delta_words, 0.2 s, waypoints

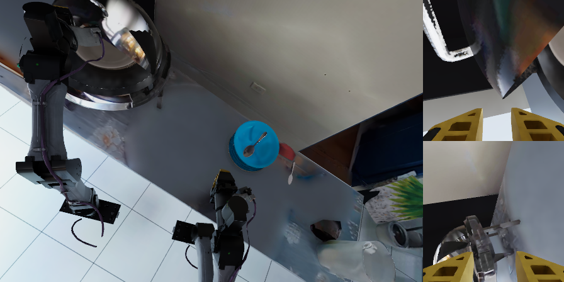R 238 685 160, 6 38 92, -3 92 -38, 29. L -292 533 565, -14 25 96, 2 97 -25, 18. Camera 988, 26 89 37, 96 -28 0

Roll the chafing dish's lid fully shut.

R left 1 tipaway 0 open 1 L left 14 up 43 away 12 tipaway 9 ccw 2 tipleft 2 close 1
